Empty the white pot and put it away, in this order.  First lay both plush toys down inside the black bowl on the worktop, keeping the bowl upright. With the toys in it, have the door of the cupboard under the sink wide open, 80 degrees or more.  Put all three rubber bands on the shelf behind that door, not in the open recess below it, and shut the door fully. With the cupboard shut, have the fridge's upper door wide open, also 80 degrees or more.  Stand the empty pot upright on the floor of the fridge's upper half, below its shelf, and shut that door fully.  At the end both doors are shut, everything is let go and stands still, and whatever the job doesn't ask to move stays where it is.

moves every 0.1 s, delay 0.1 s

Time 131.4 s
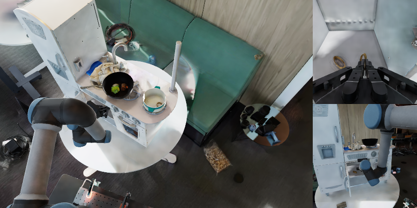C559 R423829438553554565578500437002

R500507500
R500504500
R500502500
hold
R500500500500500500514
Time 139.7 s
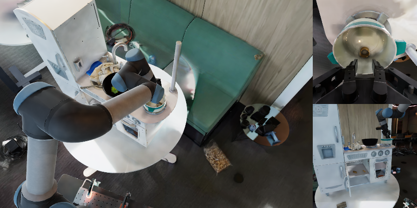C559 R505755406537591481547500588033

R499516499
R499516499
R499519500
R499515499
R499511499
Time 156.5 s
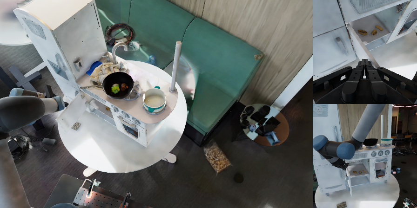C559 R365801427555579529547499412001

R515496494501496498499
R515496494501496498499
R516495494502496498499
R515495494502497499499
R516495496501497499499
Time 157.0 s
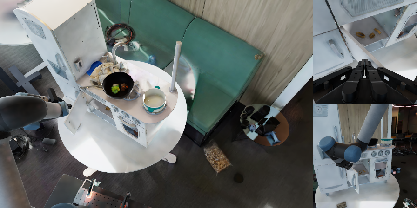C559 R371802423555577533552500414001

R516496498501497499499
R517496499501496498499
R517495499502496498499
R517496499501496498499
R517497499501496498499
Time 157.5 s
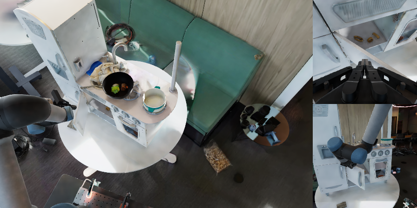C559 R378802422555575536556500417001

R517497500501496498499
R517498501501497499499
R518499502501497499499
R518500503501497499499
R518500502501496498499
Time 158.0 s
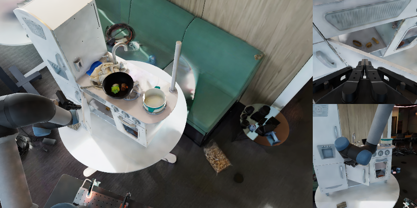C559 R386801423554574541560500420001

R517501502501496498499
R511501501500497498499
R511501503500497499499
R512500505500497499499
R516501507501497499499
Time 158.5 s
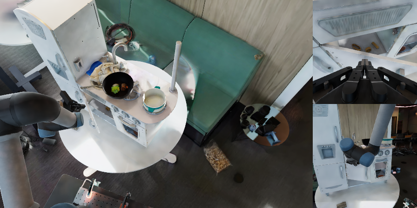C559 R392801424553572544563500423001

R516501507501497498499
R516501507501497498499
R515500507500496498499
R510500504
R509500506500497499499
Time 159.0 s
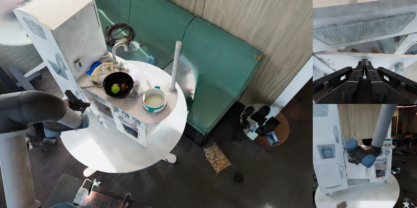C559 R398801427553570547567500426001

R510501507501497499499
R512501509501496499499
R509500506
R507500506501498499499
R506500506
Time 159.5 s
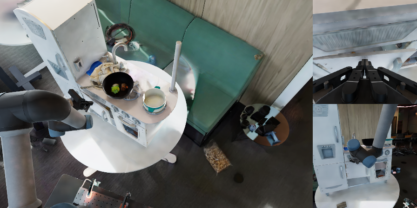C559 R402802430551569550570500428001

R506500506501498499499
R504499505
R503499503
hold
R498496497
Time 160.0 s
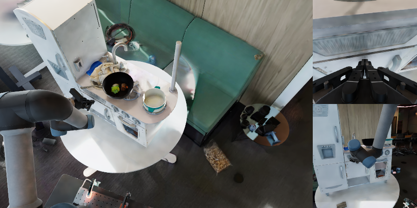C559 R404802432551569552571501429001

R494492494
R492488491500500499524
R491486492500500499524
R491485492500500499524
R493487494500500500512
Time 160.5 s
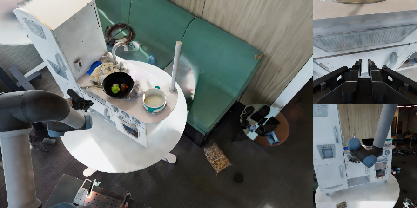C559 R401799429552569551571500429019

R497490497
R499494500
R499495501
R499495501
R500495501
R500495501
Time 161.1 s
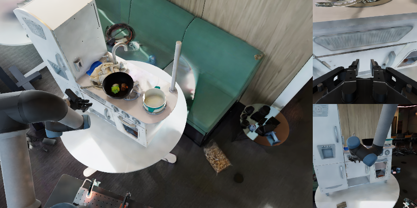C559 R400797428552569551571499429026

R500497500
hold
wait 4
R496493501501496501500
R485477504501488502500
R473455506503478503500
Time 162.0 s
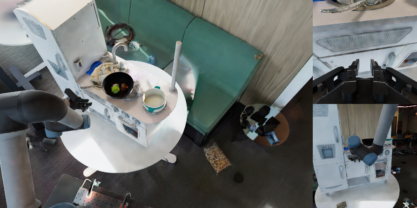C559 R399795428550569553573501431026

R464440505505471502500
R465439502506471500500
R474454500505479499500
R488477500503490499500
R498494500
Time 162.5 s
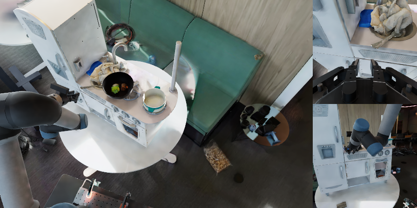C559 R386774429526565571592505461026

hold
R501502499
R501502500
R501502500
hold
R500502500
R500502500
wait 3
R495491504501496500500
R484464515506488499500
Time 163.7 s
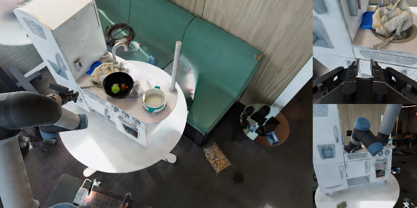C559 R385772429524564573593506464026

R471430526513477497500
R464404529518471494500
R465402523520472492500
R475424513515480493500
R488460506509490496500
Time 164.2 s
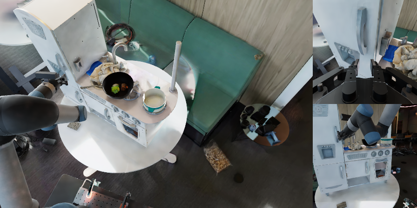C559 R372741439500547588600502499026

R498486501503497499500
R501496500
R500497500
R500497500
R500497500
R500498500
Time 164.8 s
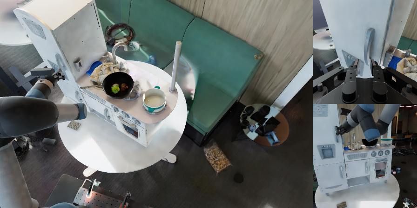C559 R371735439496542591600500505026

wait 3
R500499506
R501499512
R501500517
R502502517
R500504517
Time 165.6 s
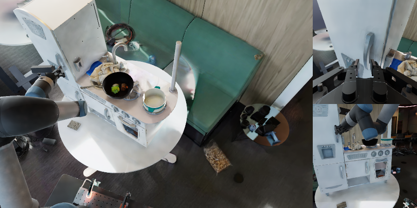C559 R371734443496542591600500504026

R500504517
R499505517
R499504512
R497505505
R494505499
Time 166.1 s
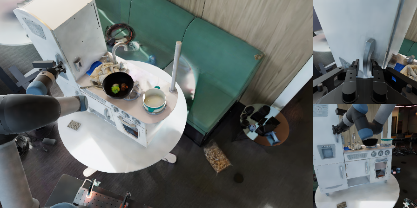C559 R371733450496542591600501504026

R491505494499501499500
R489505490
R487505488499502500500
R487503488
R486502489
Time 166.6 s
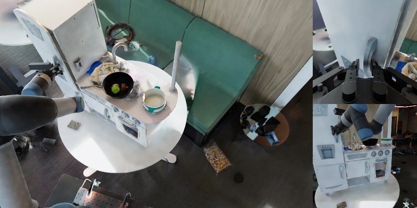C559 R367734447498542591600500503026

R486501489500501500500
R486500489
R490500491
R490500492500503500500
R488500492500505500500
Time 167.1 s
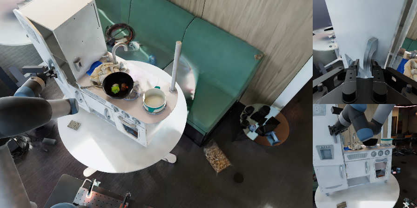C559 R361735442499543591600500501026

R485500491500507500500
R485501491500506500500
R485501492500506500500
R485503492500506500500
R489504495499504500500
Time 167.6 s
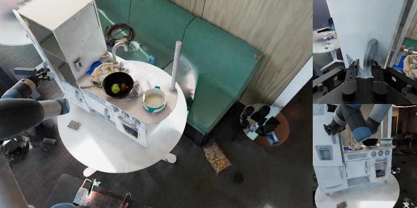C559 R355734439508542590600500492026

R489504495499504500500
R488504495499504500500
R484502494500506500500
R484503495500506500500
R484504495500506500500
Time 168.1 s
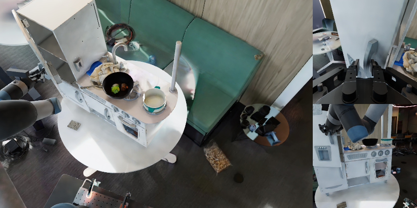C559 R350734436515542589599500484026

R484504494500506500500
R488504496500504500500
R488504497499504500500
R487505498499505500500
R483504497499506500500
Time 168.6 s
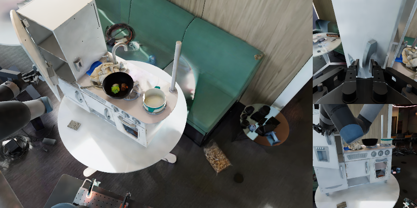C559 R344734434522542588597500476026

R483505497500506500500
R483504497500506500500
R483505497500506500500
R488504497499504500500
R488505498499504500500
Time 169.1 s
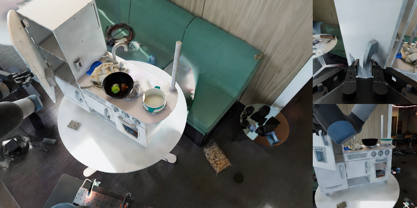C559 R337734433530542586594500467026

R486504499499505500500
R482503500500506500500
R483504500500506499500
R483504499500506499500
R483504499500506500500
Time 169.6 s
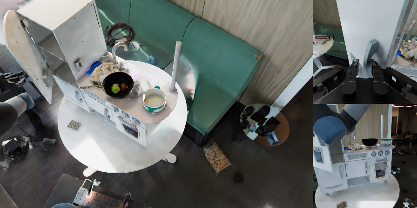C559 R331734432537542583591500460026

R487504499500504500500
R488504501500504500500
R487505501499505499500
R489505501499504500500
R494505494
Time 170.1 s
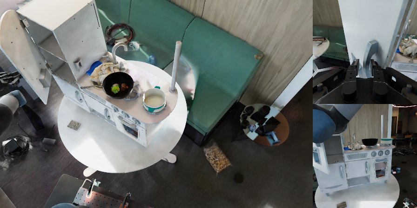C559 R325734432543542580588500453026

R498504488
R498503489
R500502489499497500500
R503501488498493501500
R504500484497491501500
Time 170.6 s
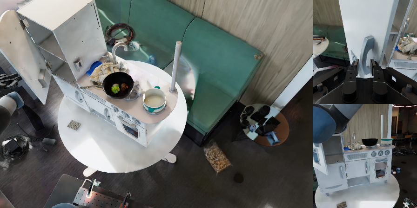C559 R324735428542543580589500454026

R504499486498492501500
R507500489499491500500
R511500491500490500500
R514500492500488500500
R511499494500491500500
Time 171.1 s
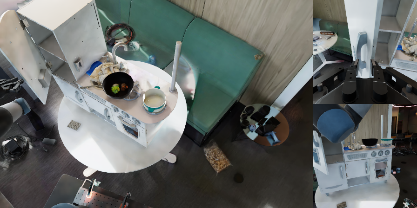C559 R327735423529545584594500467026

R512500497500489500500
R513499500500488500500
R514500501500487499500
R509499507500487499500
R505500512500486499500
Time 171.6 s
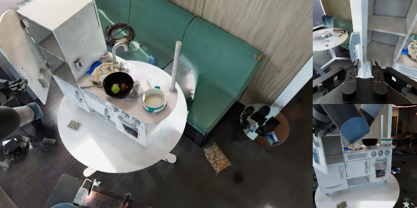C559 R332735422514546588599500485026

R497500512500490500500
R490500507500496500500
R487500503
R487502502
R485503501499502499500
